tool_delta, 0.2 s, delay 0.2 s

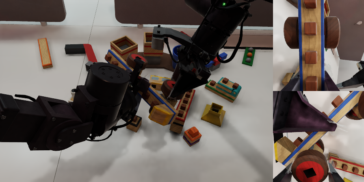R 90 356 343, -45 86 -24, 11 32 94, 51. L 22 389 369, 46 40 79, 35 -90 25, 31. Camera 533, 2 74 68, 100 -2 0

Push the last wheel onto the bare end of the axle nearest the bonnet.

R499501503500500500459 L500501500500500500469
